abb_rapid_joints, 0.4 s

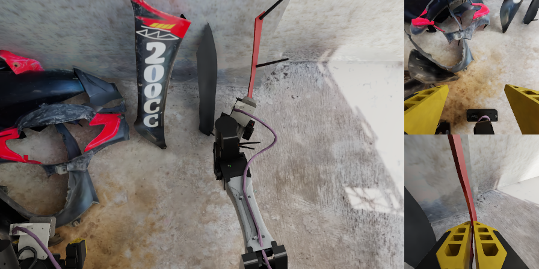R joints 12 133 107 0 36 12, 641 -195 178, 84 -42 -35, -43 -90 6, 3. L joints 13 76 96 -84 6 12, 270 272 310, 46 -1 -89, -1 -100 1, 94. Camera 342 -23 1026, 24 -5 -97, -1 -100 5
T_ROB_R: MoveAbsJ [11.6,132.9,107.3,0.2,35.9,11.6], vmax, fine, tool0;
T_ROB_R: g_MoveTo 3.4;
T_ROB_L: MoveAbsJ [12.6,75.9,96.4,-83.6,6.5,11.8], vmax, fine, tool0;
T_ROB_L: g_MoveTo 94.4;

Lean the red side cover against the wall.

T_ROB_R: MoveAbsJ [11.5,132.5,106.9,0.1,36.3,12.0], vmax, fine, tool0;
T_ROB_R: g_MoveTo 0.0;
